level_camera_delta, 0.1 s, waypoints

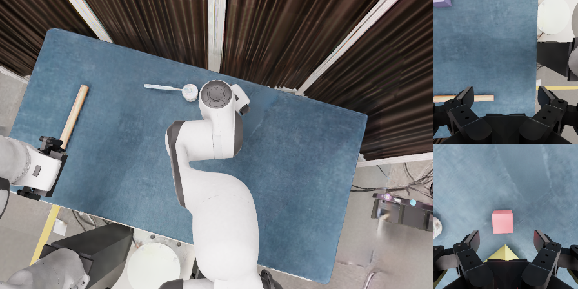R 6 1018 208, 2 100 0, 59 -1 -81, 72. L -403 806 47, -2 100 -3, -31 -4 -95, 85. Camera 1107, 0 99 14, 100 0 0

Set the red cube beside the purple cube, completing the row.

R502511506500496503501
